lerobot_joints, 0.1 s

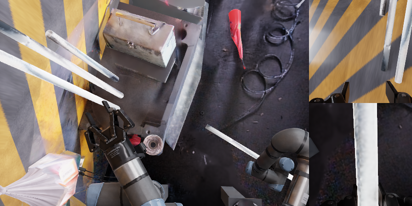R joints -114 -185 -115 26 95 -84, 244 -476 396, -2 11 -99, 86 -50 -7, 32. L joints -87 -66 -85 -31 118 167, 408 268 1718, 85 53 -3, -52 83 -20, 57. Camera 298 4 2526, 16 13 -98, 3 -99 -13
{"right_j1.pos": -114.0, "right_j2.pos": -185.0, "right_j3.pos": -114.7, "right_j4.pos": 26.2, "right_j5.pos": 95.0, "right_j6.pos": -83.9, "right_grip.pos": 36, "left_j1.pos": -86.8, "left_j2.pos": -66.0, "left_j3.pos": -84.8, "left_j4.pos": -30.9, "left_j5.pos": 118.3, "left_j6.pos": 167.3, "left_grip.pos": 66}

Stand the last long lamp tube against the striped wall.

{"right_j1.pos": -111.3, "right_j2.pos": -175.0, "right_j3.pos": -124.6, "right_j4.pos": 27.3, "right_j5.pos": 96.7, "right_j6.pos": -75.4, "right_grip.pos": 0, "left_j1.pos": -86.8, "left_j2.pos": -66.0, "left_j3.pos": -84.8, "left_j4.pos": -30.9, "left_j5.pos": 118.3, "left_j6.pos": 167.3, "left_grip.pos": 66}
